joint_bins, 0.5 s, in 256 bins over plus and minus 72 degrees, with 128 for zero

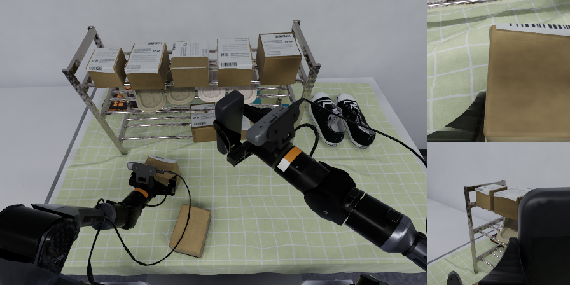R joints 43 70 -56 0 -11 1, 300 -16 406, 73 69 0, 69 -73 -1, 62. L joints -15 98 -22 0 -38 0, 356 211 53, 80 -20 -57, -24 -97 0, 99. Camera -5 7 749, 58 3 -82, 0 -100 -3

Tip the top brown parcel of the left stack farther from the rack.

128 128 128 128 128 128 54 127 123 98 127 194 129 255
